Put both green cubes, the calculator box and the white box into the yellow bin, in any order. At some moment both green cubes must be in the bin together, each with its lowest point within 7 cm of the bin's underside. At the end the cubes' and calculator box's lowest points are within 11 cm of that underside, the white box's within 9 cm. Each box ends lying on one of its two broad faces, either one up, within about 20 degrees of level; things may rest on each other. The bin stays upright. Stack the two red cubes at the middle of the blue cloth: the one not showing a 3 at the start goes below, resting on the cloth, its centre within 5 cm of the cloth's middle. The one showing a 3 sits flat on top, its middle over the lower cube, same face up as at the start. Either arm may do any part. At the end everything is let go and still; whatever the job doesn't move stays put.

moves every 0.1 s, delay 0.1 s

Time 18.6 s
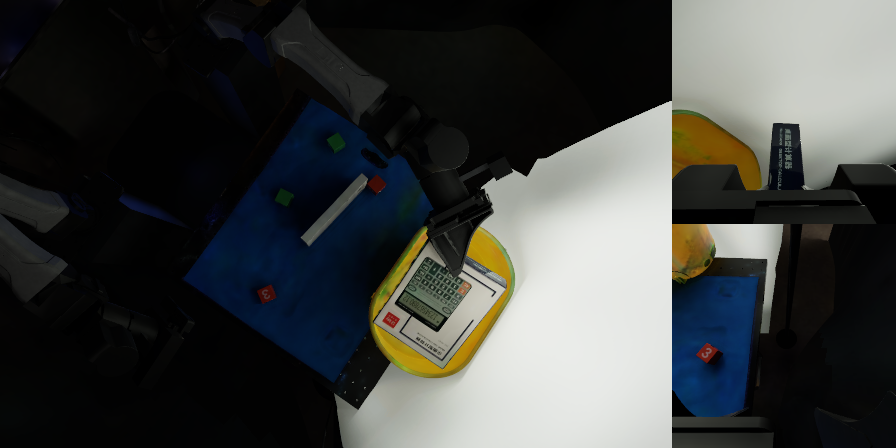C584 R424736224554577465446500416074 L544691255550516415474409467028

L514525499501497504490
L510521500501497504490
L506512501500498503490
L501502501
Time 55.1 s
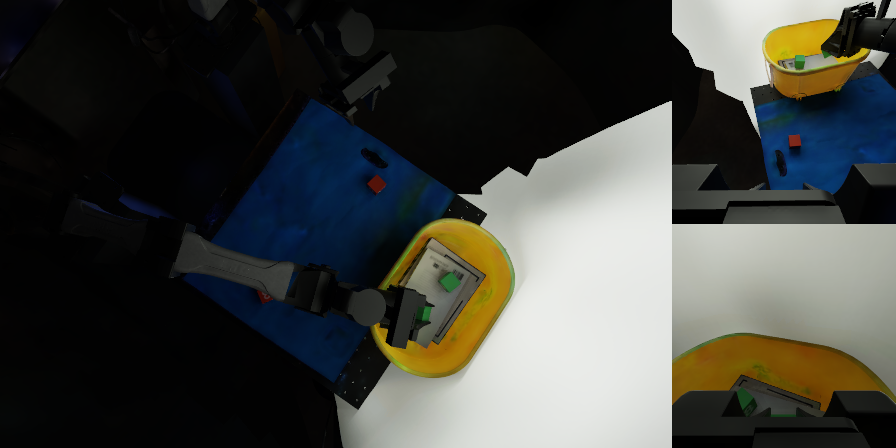C584 R542734236593530481477509403026 L508716325548566442423501436042

R502504495 L494500504
R502503495499501499490 L495500504
R502503495 L495500504
R502502495 L496500504
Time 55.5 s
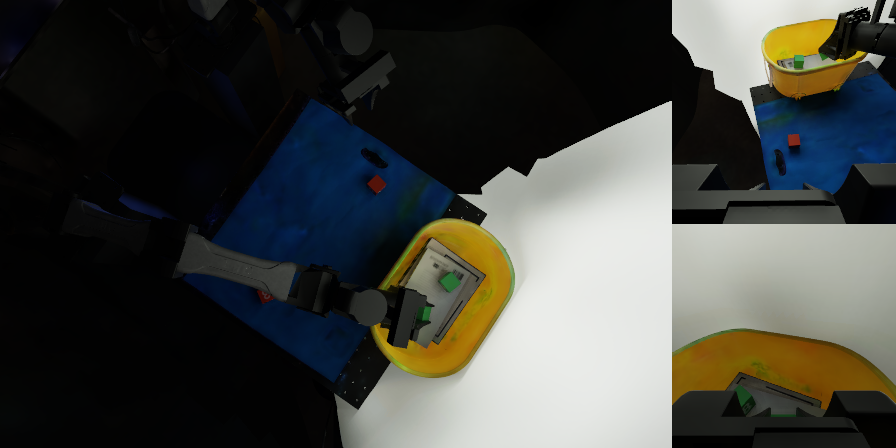C584 R542736236593530481477509403026 L508716325548566442423500437042

R501500495 L496500504
R501497495 L496500504
R501495495 L496500504
R501495495 L496500504
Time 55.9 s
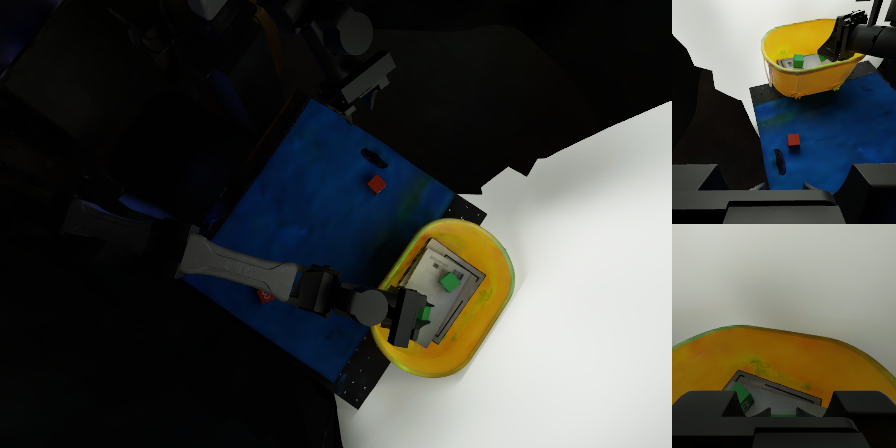C584 R542738235593531481477509403026 L508716325548566442422500437042

R501495495 L496500504
R501495495 L496500504
R501495495 L497500503
R501495495 L498500502
R501495495
R501495495
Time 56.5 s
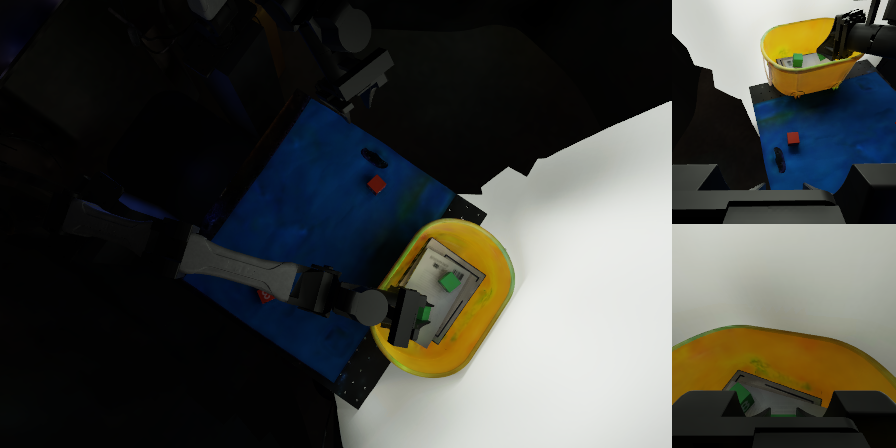C584 R542738235593531481477509403026 L507716326547567442422500437042

R501495495
R501495495
R501495495
R501496495
R501496495
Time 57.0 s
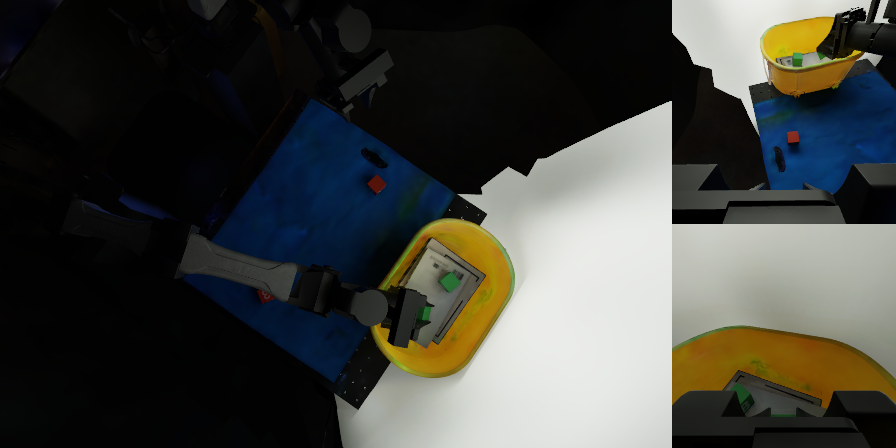C584 R542737235593531481477508403026 L507716326547567442422500437042

R501496495
R501496495
R501497495
R500499496
R500500496
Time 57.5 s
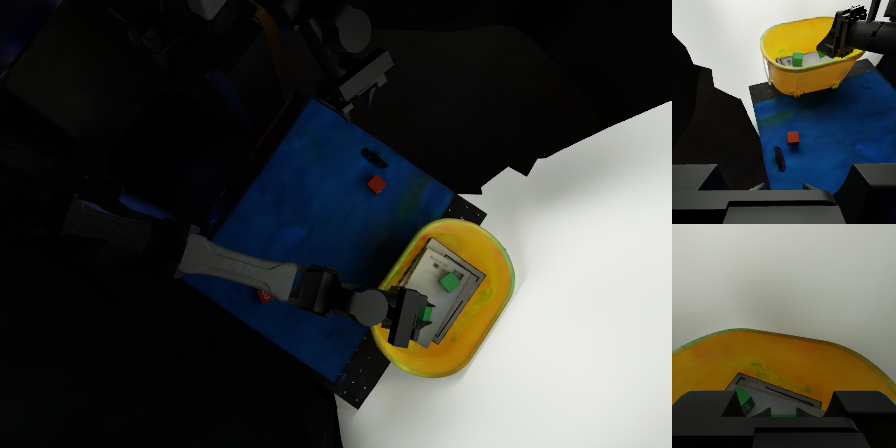C584 R543736235593530481477508403026 L507716326547567442422500437042

R499501496
R499501496
R499501496
R499501496500501500516 L504510489502499502500
R499501496500501500516 L508520479504497504500
R499501496500501500516 L511524476505496504500
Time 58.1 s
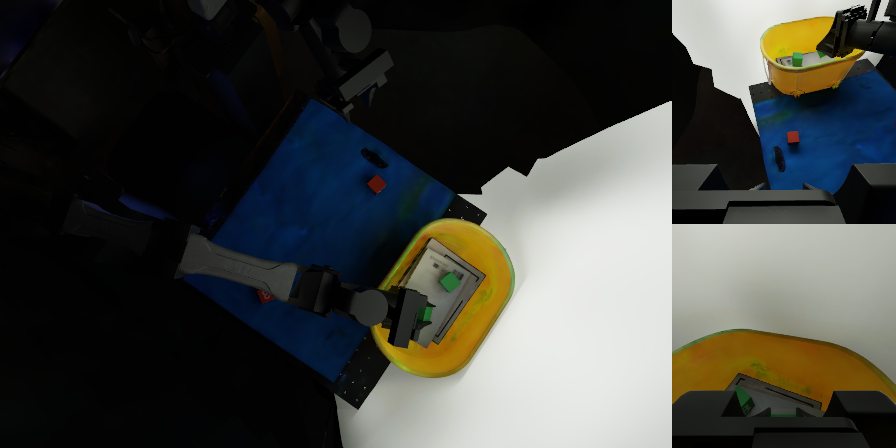C584 R543736235594530481477508403034 L507717326546567443422500437042

R499501496 L515527469505495504511
R499501496 L519523467504494502511
R500501496 L521514469502493500506
R498486497499501498500 L521514468501493500517
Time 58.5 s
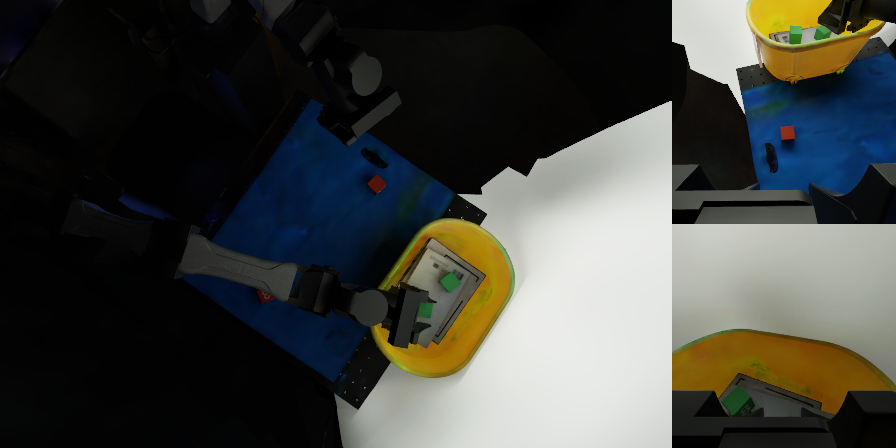C584 R543736235593530480477508403042 L508728319540576449423499437054

R497470497498501496500 L520517469502492500519
R496459498498501494500 L520519468502492500511
R492442498497500493500 L517526473503493501500
R489425499497499491500 L515531479503494502500
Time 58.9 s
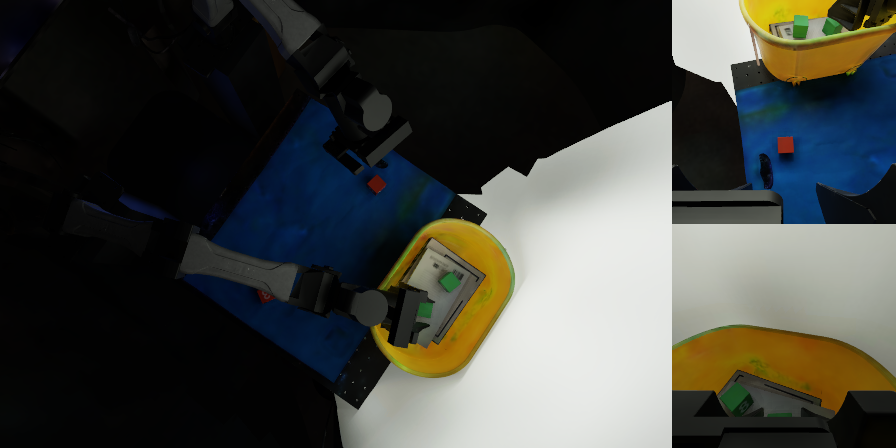C584 R542738235593531481477508403042 L511735311540580455426499433072

R492426498496499490500 L513521486502495500500
R491423500496498490500 L513519487501496500500
R479436502496495496500 L511508487500497498500
R466451504496492502500 L511503486498497497500
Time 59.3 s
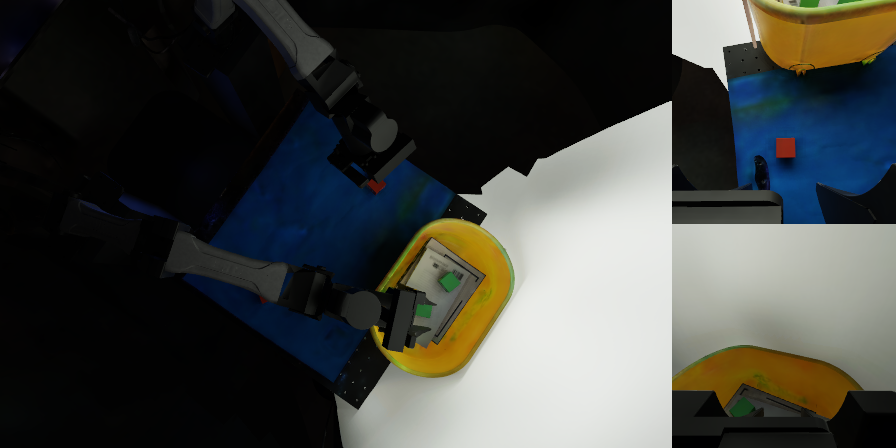C584 R540724235595526481478507403042 L512744310537584460428499431072

R456459504495489506500 L510500487498498497500
R465463502496491504500 L509498488498498497500
R464468502495491503500 L509499488498498497500
R460479505496490505500 L508499489498498497500
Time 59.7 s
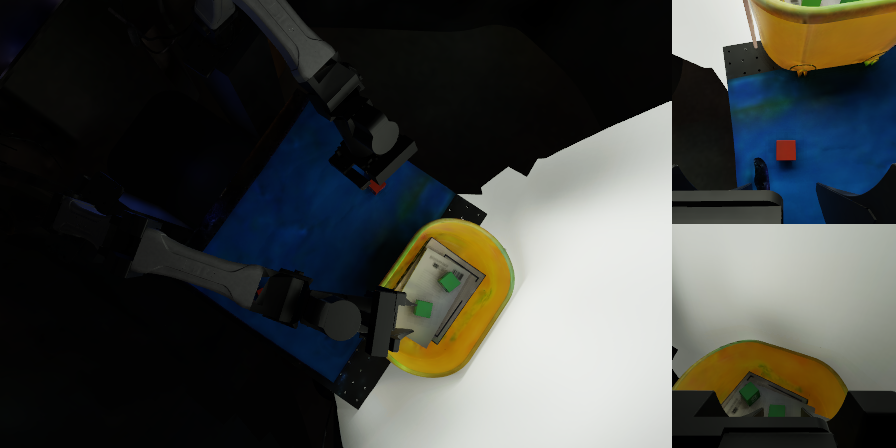C584 R530717234594531487486503401042 L513744309538584460428499431072

R452489509496488509500 L508500489499498497500
R463485507497490505500 L508500489499498497500
R462484506496491504500 L508500489499498497500
R459486507496491504500 L508500489498498498500
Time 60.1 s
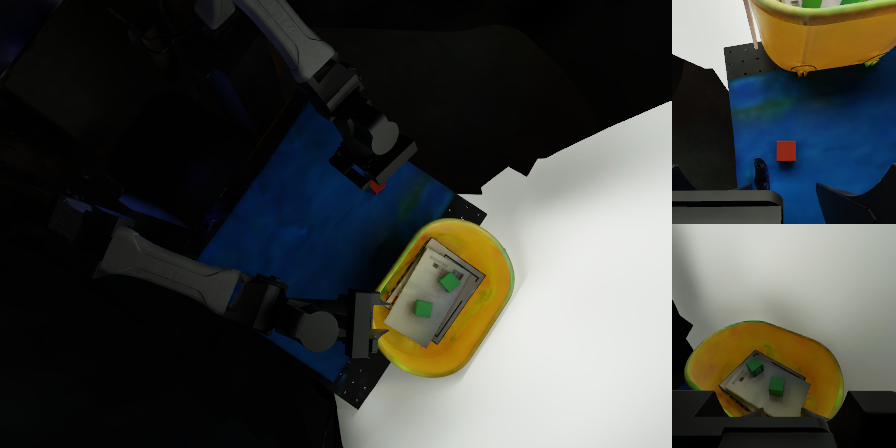C584 R519718235592539495494501400042 L513744309538584460428500430072

R452490509496490506500 L508500489498499498500
R462487507497491504500 L508500489498499498500
R462489506496491504509 L508500489498499498500
R460493506496491504509 L508500489498499498500
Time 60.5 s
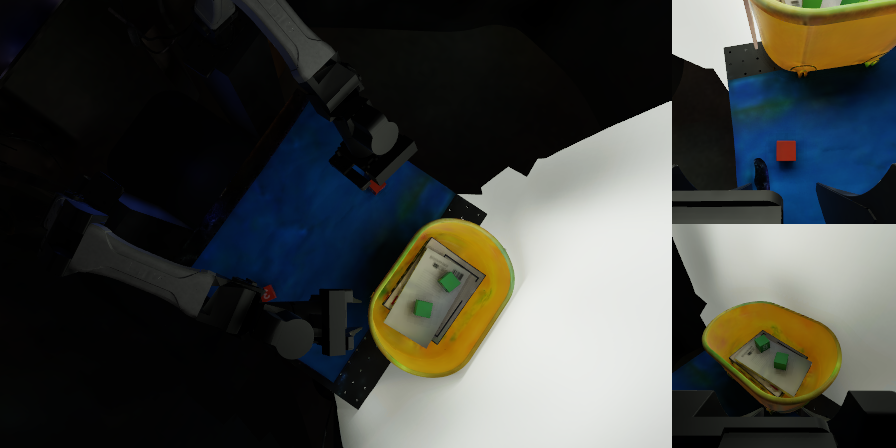C584 R507719236589546501502498400044 L513744309538584460428500430072

R452499509497490507505 L508500489498499498500
R461496507497492505500 L507500491
R461495506497491505506 L504500494
R459497508497491505508 L502499497
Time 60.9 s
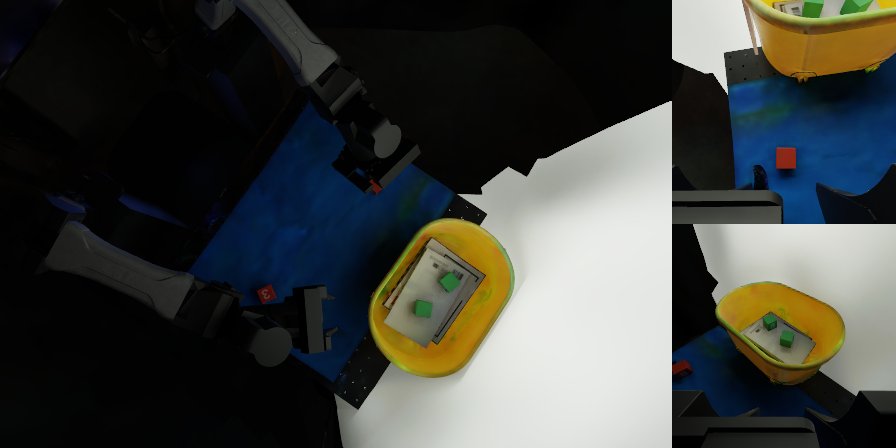C584 R494722236585553507510497401053 L515744307539583459429499430072

R452502510497490506505 L501499498
R461499508497492505500 L501499498
R462500508497491504507
R461501508497490504507
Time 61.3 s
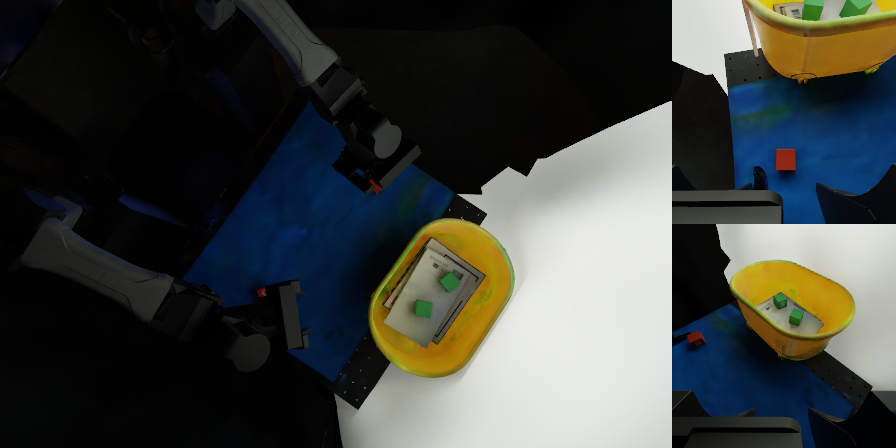C584 R484726237580558512517496402060 L515744307539582459429499430072

R453506510497489506505
R461502508498491505500
R463504508497491505506
R463507509497489506506
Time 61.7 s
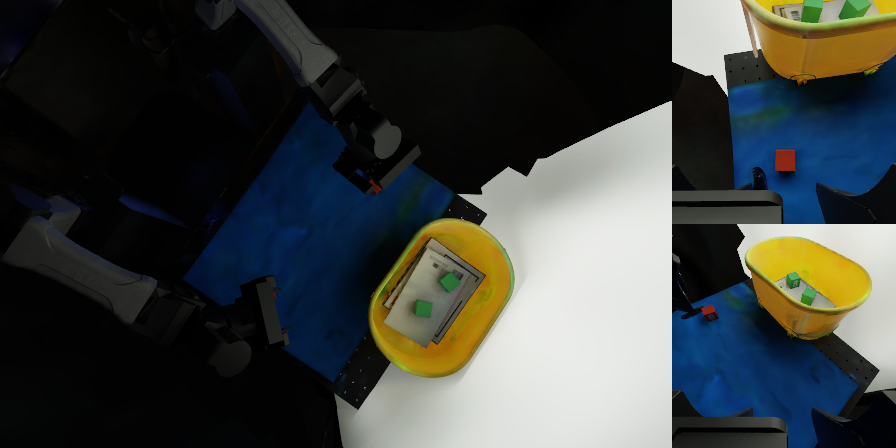C584 R472730238575564517525496403068 L515744306539582459429499430072

R459511510497489507500
R464509509497490506500
R473510508498492505500
R482510508499493504500
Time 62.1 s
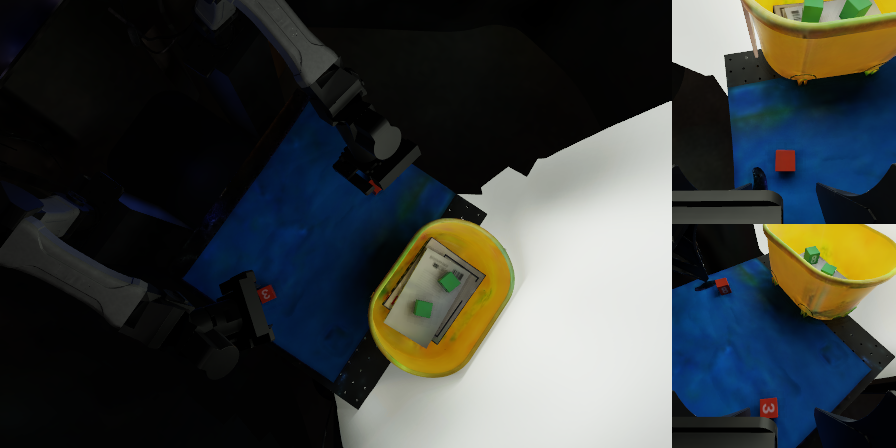C584 R462736239568570522534497406073 L515744306540582459429500430072

R488510507499494504500
R490510506500495504500
R491511505500497504500
R492513505501497504500
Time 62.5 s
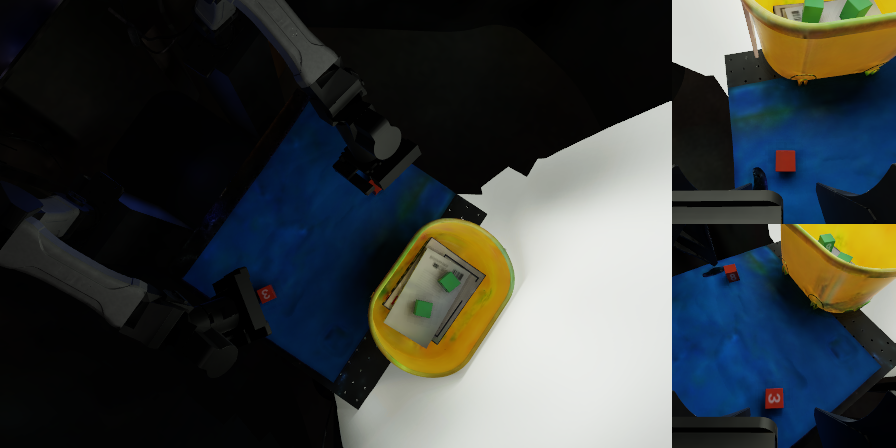C584 R459738240564572525539497408073 L515744306540582459429500430072

R492515505501498504500
R492516505501498505500
R492515505501498505500
R493514504501498505500
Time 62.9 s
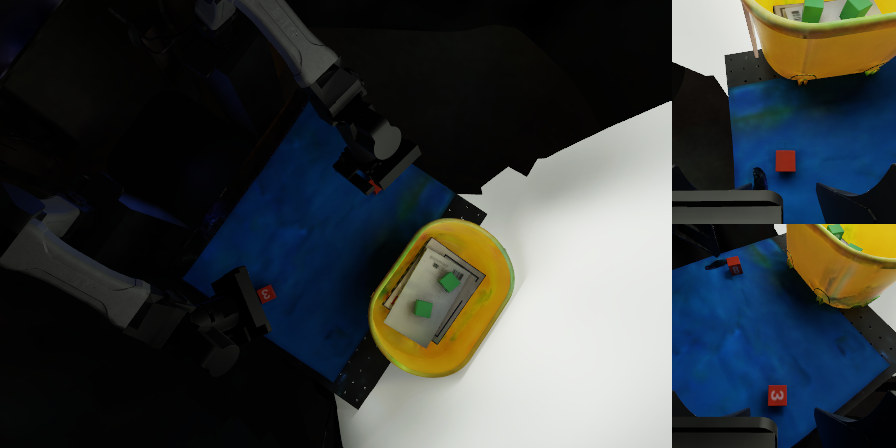C584 R458741241562574526541498409073 L515744306540582459429500430072

R493510503501499504500
R494508503501499503500
R495505503
R495505503
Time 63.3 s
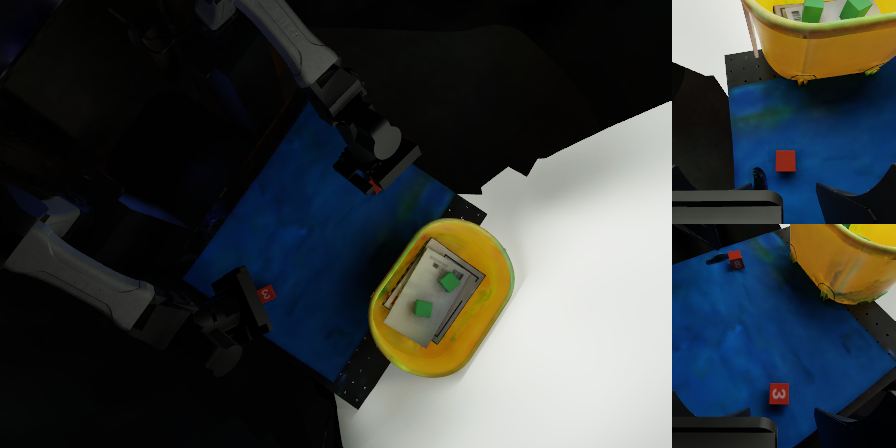C584 R458743241560575527542499409073 L515744306540582459429500430072

R495505503
R495505503
R495504503
R495504503
R496504502
R497503502
